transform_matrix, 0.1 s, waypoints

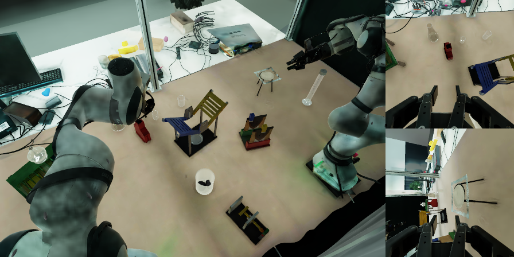R 550 -701 216, 33 85 -40, -10 -39 -91, 39. L 457 264 410, 28 -9 -96, -9 -99 7, 40. Camera -189 381 1154, 52 -29 -80, -49 -87 0
right matrix: 0.937 -0.103 0.333 0.550 -0.346 -0.393 0.852 -0.701 0.044 -0.914 -0.404 0.216; gripper: 0.039
left matrix: 0.956 -0.095 0.277 0.457 -0.072 -0.993 -0.092 0.264 0.284 0.068 -0.956 0.410; gripper: 0.040

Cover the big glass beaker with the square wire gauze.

right matrix: 0.915 -0.140 0.378 0.557 -0.402 -0.382 0.832 -0.712 0.028 -0.913 -0.406 0.200; gripper: 0.040
left matrix: 0.956 -0.094 0.279 0.457 -0.071 -0.993 -0.093 0.264 0.286 0.069 -0.956 0.410
